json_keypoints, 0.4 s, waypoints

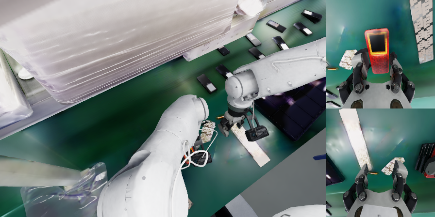R 305 -243 105, -37 6 -93, 18 98 -1, 71. L 347 -46 67, -26 7 -96, 26 96 0, 54. Camera 280 119 768, 36 -23 -91, -52 -86 1
{"right": {"points": [348.7, -249.8, 216.1, 296.7, -287.6, 105.0, 312.8, -197.9, 104.3]}, "left": {"points": [378.6, -54.8, 182.8, 356.7, -10.4, 67.3, 337.0, -82.2, 67.4]}}

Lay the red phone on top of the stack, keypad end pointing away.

{"right": {"points": [348.5, -249.9, 215.8, 296.3, -288.2, 104.7, 312.7, -197.4, 104.1]}, "left": {"points": [377.1, -53.6, 176.4, 356.4, -1.0, 61.1, 332.8, -89.0, 61.2]}}
